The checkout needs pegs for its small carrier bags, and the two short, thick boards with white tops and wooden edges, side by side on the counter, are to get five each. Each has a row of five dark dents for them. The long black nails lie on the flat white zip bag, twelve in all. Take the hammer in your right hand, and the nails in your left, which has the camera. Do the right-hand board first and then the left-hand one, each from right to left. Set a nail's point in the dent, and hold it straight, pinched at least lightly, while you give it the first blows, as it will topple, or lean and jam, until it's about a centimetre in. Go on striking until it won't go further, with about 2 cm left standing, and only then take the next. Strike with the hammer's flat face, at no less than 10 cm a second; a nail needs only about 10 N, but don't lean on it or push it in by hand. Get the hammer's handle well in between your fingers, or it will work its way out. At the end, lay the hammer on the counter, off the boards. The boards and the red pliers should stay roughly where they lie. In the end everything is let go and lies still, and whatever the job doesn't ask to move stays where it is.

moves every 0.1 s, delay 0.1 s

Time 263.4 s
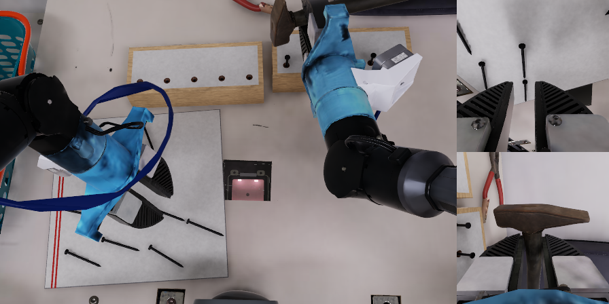C568 R513640354485523596504403523020 L464665295534593489535498593020

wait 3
L500495500503500499500
L500490500505500498500
L500496500502500499500
L500505499497500501500
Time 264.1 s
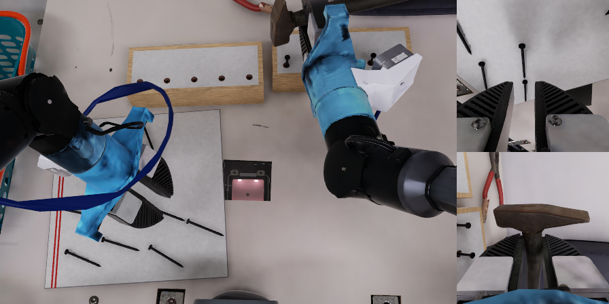C568 R513640354485523596504403523020 L464664296534593490535497593020

L500506498497500501500
L500504498
hold
hold
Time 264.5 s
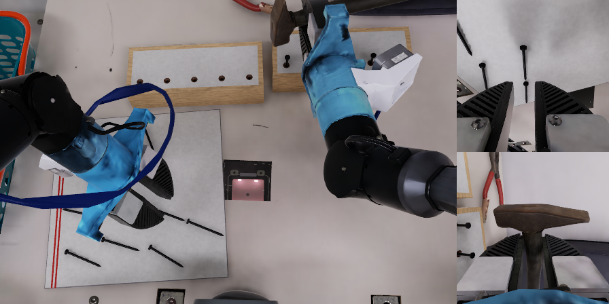C568 R513640354485523596504403523020 L464666295534593488536499593020

L500495500502500499500
L500490500505500499500
L500496500502500499500
L500504499498500500500
L500506498497500501500
L500504498
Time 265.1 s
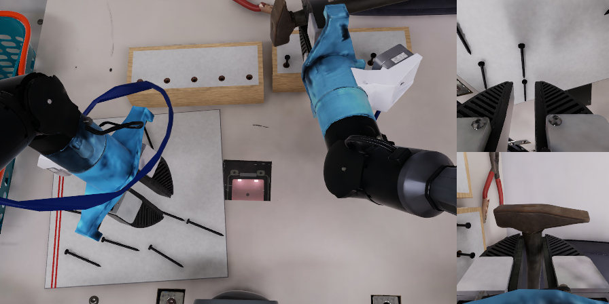C568 R513640354485523596504403523020 L464665296534593489535498593020

hold
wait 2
L500495500502500499500
L500490500505500498500
L500496500502500499500
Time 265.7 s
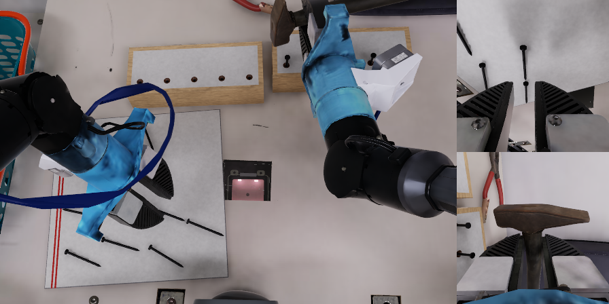C568 R513640354485523596504403523020 L464665295534593489536498593020

L500504498498500501500
L500506498497500501500
L500504498
hold
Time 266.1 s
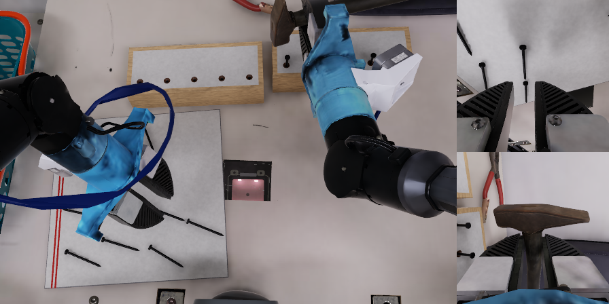C568 R513640354485523596504403523020 L464665295534593489536499593020

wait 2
L500495500502500499500
L500490500505500498500
L500496500502500499500
L500504499498500501500
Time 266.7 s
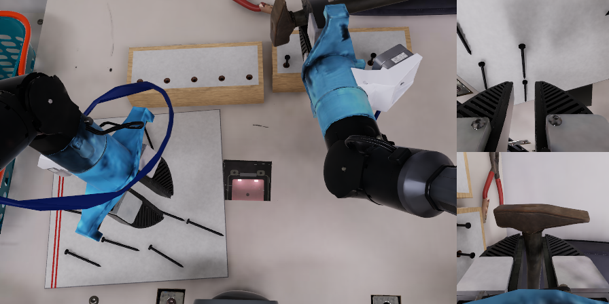C568 R513640354485523596504403523020 L464665296534593490535497593020

L500506498497500501500
L500504499
hold
hold
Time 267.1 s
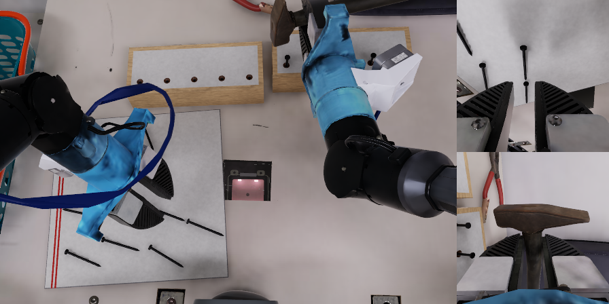C568 R513640354485523596504403523020 L464666295534593488536499593020

hold
L500495500503500499500
L500489500505500498500
L500496500502500499500
L500504499498500501500
L500506498497500501500
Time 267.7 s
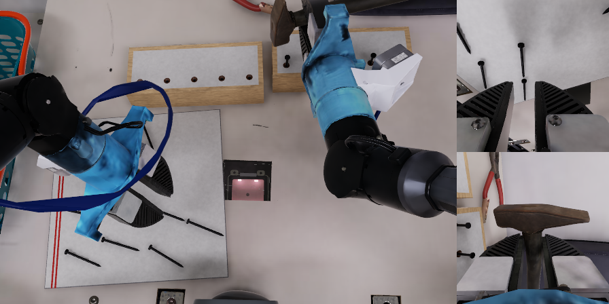C568 R513640354485523596504403523020 L464664296534593490535497593020

L500504499
hold
hold
hold
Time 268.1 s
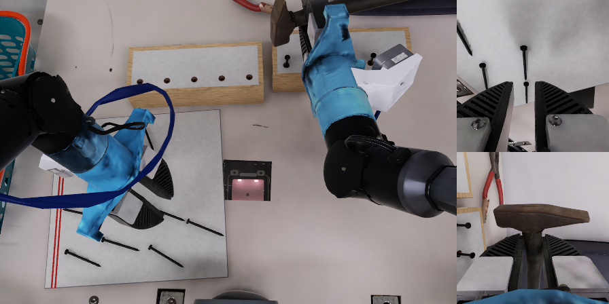C568 R513640354485523596504403523020 L464666295534593488535499594020

L500495500503500499500
L500489501506500498500
L500496500502500499500
L500505499498500500500
L499507498497500501500
L500504499
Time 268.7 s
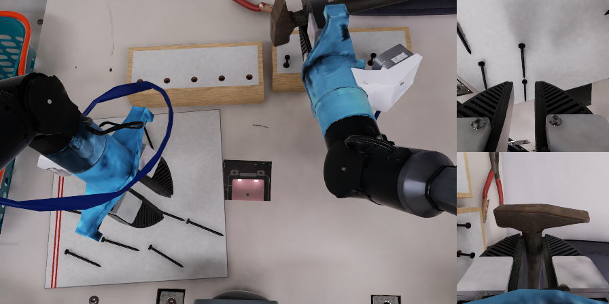C568 R513640354485523596504403523020 L464665295534593489535498594020

L500501500
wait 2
L500495500503500499500
L500490500505500498500
L500496500502500499500
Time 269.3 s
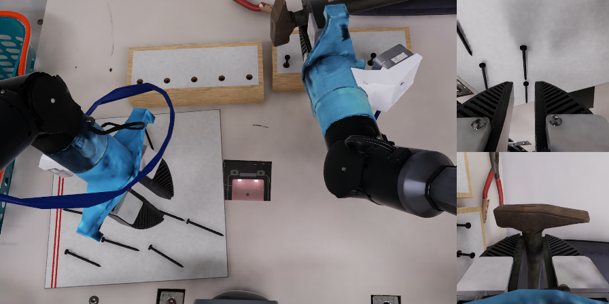C568 R513640354485523596504403523020 L464665295534593489535498594020

L500505499498500500500
L500506498497500501500
L500504499
hold
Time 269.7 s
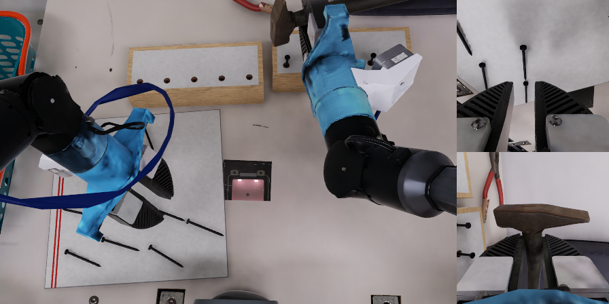C568 R513640354485523596504403523020 L464666295534593488535499594020

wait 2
L500495500503500499500
L500489500506500498500
L500496500502500499500
L500505499498500500500
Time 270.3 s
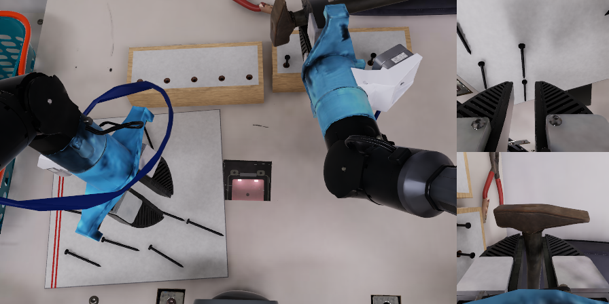C568 R513640354485523596504403523020 L464664296534593491535497594020

L499507498497500501500
L499505499
L500501500
hold
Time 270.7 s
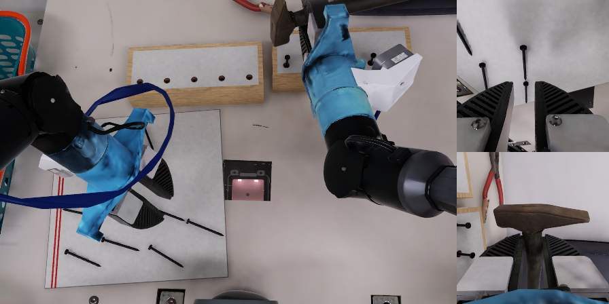C568 R513640354485523596504403523020 L464666295534593488535499594020

hold
L500495500503500499500
L500490500505500498500
L500496500502501499500
L499505499498501500500
L499506498497500501500
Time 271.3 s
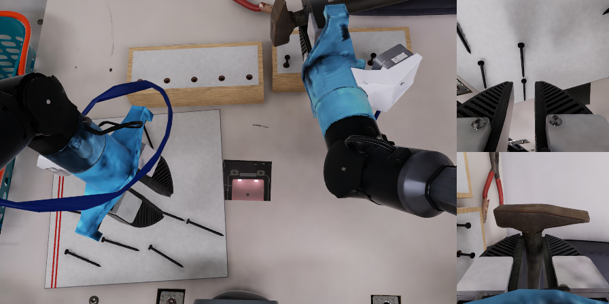C568 R513640354485523596504403523020 L464664296534593490535497594020

L500504499
hold
hold
hold
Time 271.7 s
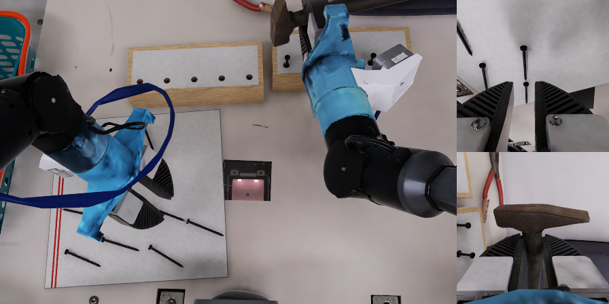C568 R513640354485523596504403523020 L464666295534593488535499594020

hold
L500495500503500499500
L500489500506500498500
L500496500502500499500
L499505499498500500500
L499507498497500501500
L500505498
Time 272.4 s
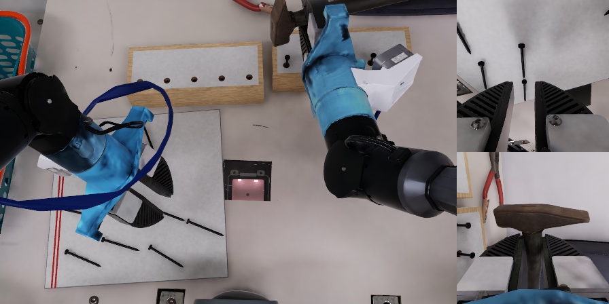C568 R513640354485523596504403523020 L464665296534593489535498594020

hold
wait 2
L500495500502500499500
L500490500505500498500
L500496500502500499500
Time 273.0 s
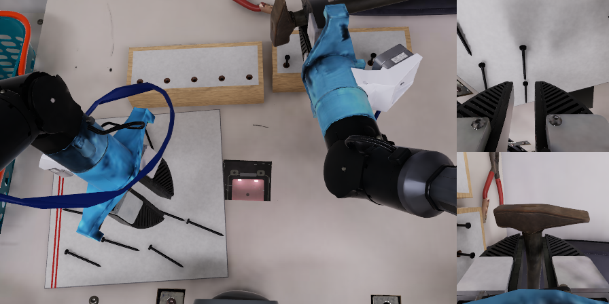C568 R513640354485523596504403523020 L464665296534593489535498594020

L499504499498501500500
L499506498497501501500
L499504499
hold
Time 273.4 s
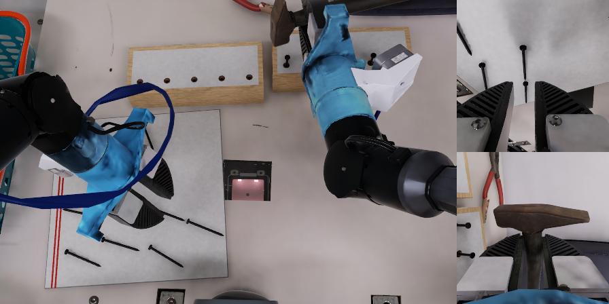C568 R513640354485523596504403523020 L464666295534593488535499594020

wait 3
L500494500503500499500
L500489500505500498500
L500495500502500499500
L500504498498500500500
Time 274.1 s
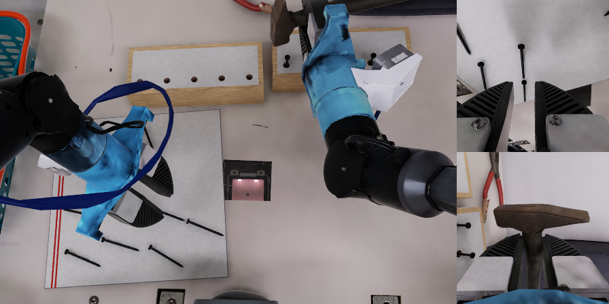C568 R513640354485523596504403523020 L464665296534593490535497594020

L500506497497500501500
L499505498
L500502499
hold
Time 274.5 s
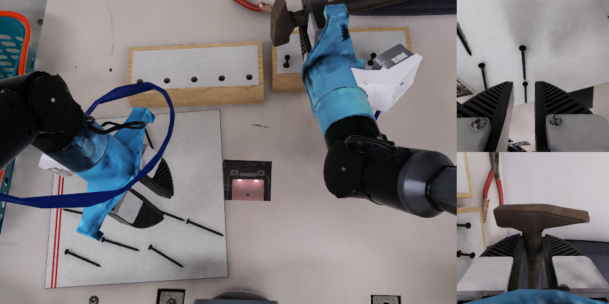C568 R513640354485523596504403523020 L464666296534594489535499594020

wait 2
L500495500502500499500
L500489500505500498500
L500496499502500499500
L500504498498500500500
L500506498497500500500
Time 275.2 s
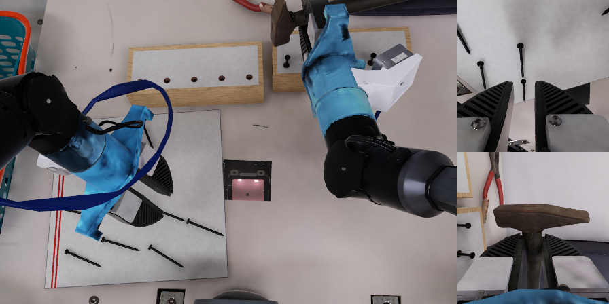C568 R513640354485523596504403523020 L464664296534594491535497594020

L500504498
hold
hold
hold
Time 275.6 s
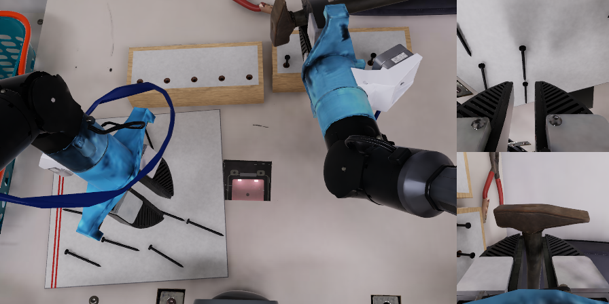C568 R513640354485523596504403523020 L464666296534594489536499593020

L500495499502500499500
L500490499505500498500
L500496499502500499500
L500504499497499500500
L500506499496499501500
L500504499
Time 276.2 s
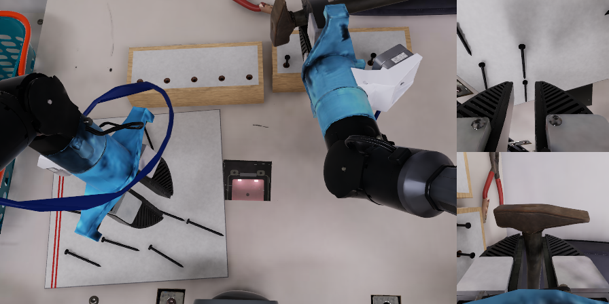C568 R513640354485523596504403523020 L464665295534594489536498593020

hold
hold
hold
hold
hold
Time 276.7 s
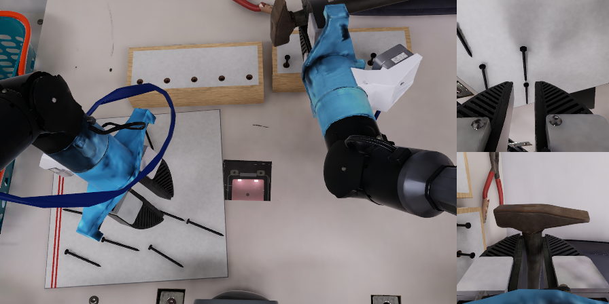C568 R513640354485523596504403523020 L464666295533594488536499593020

hold
hold
L500494499503500499500
L500489500506500498500
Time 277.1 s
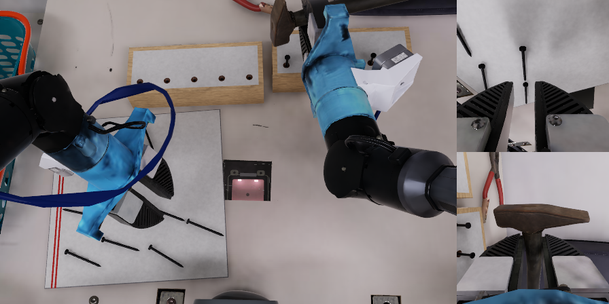C568 R513640354485523596504403523020 L464666296533593488536499593020

L500495499502500499500
L500505498498500500500
L500507497497500501500
L500505498
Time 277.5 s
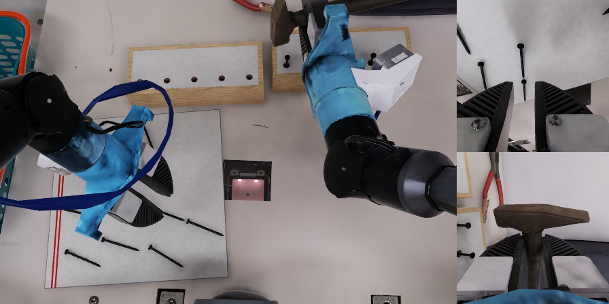C568 R513640354485523596504403523020 L464665296534594490536497593020

L500502499
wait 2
L500496500502500499500
L500490500505500498500
L500496499502501499500
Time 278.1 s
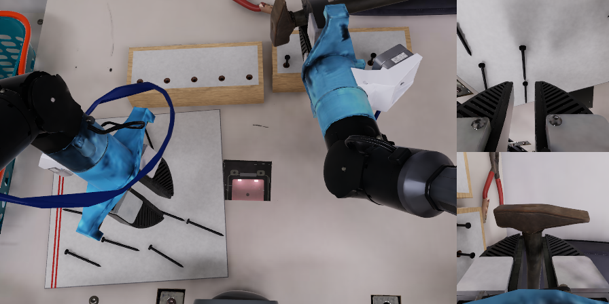C568 R513640354485523596504403523020 L464665296534593489535498593020

L500504498498501500500
L500506498497501501500
L500505498
hold
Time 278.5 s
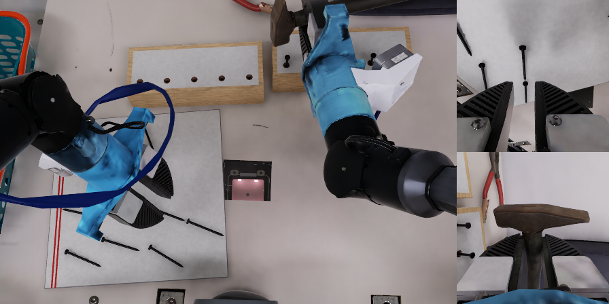C568 R513640354485523596504403523020 L464666295534593488535499593020

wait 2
L500494500503500499500
L500489501506500498500
L500495500503500499500
L500505499498500500500
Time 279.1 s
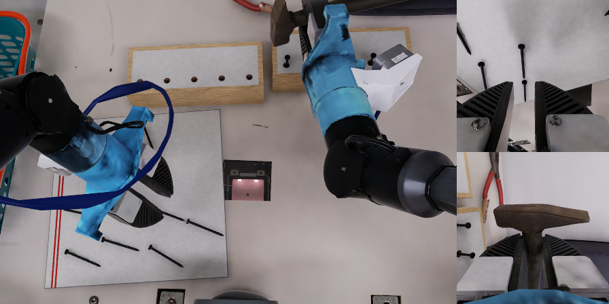C568 R513640354485523596504403523020 L464664296534593490535497593020

L500507498497500501500
L500505498
hold
hold
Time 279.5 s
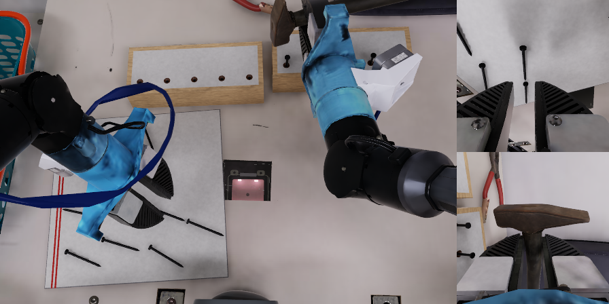C568 R513640354485523596504403523020 L464666295534593488535499593020

hold
L500495500503500499500
L500490501505500498500
L500496500502500499500
L500504499498500500500
L500506499
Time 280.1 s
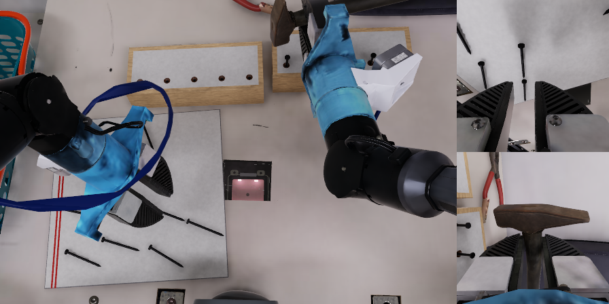C568 R513640354485523596504403523020 L464664296534593490535497593020

L500504499
hold
hold
hold
